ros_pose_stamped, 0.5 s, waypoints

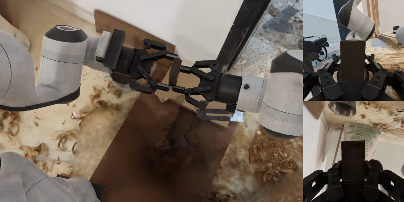R 372 -22 304, 9 97 -21, -99 6 -16, 43. L 368 3 338, -5 -100 0, -99 5 -16, 70. Camera 59 -19 946, 34 8 -94, 24 -97 0
right_pose: {position: {x: 0.3721, y: -0.0217, z: 0.3043}, orientation: {x: -0.570, y: 0.530, z: 0.383, w: 0.498}}
right_gripper: {position: 0.0433}
left_pose: {position: {x: 0.3676, y: 0.0031, z: 0.3382}, orientation: {x: 0.444, y: -0.549, z: 0.528, w: 0.472}}
left_gripper: {position: 0.0702}

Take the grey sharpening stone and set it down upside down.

right_pose: {position: {x: 0.3568, y: -0.0305, z: 0.2657}, orientation: {x: -0.564, y: 0.632, z: 0.331, w: 0.417}}
right_gripper: {position: 0.0034}
left_pose: {position: {x: 0.3714, y: 0.0830, z: 0.3278}, orientation: {x: 0.489, y: -0.573, z: 0.493, w: 0.436}}
left_gripper: {position: 0.0697}
